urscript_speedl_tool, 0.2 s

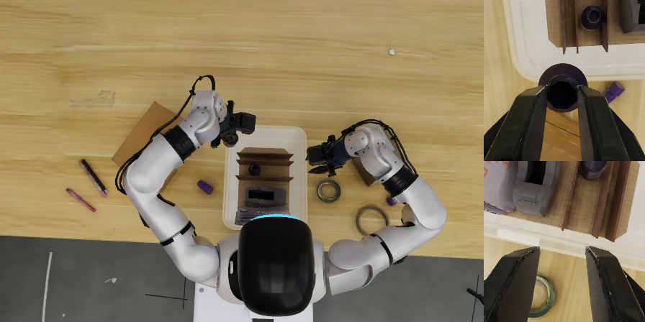R 158 930 287, -53 84 -4, -19 -7 98, 27. L -31 877 344, 24 97 4, -10 6 -99, 17. Camera 1091, -1 95 30, 100 1 0

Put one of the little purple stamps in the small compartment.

speedl(in_tool([-0.191, -0.117, -0.127, 0.01, -0.47, -0.20]), a=5) # right
rq_move(174) # right
speedl(in_tool([0.191, 0.065, 0.149, -0.10, 0.39, 0.00]), a=5) # left
rq_move(245) # left
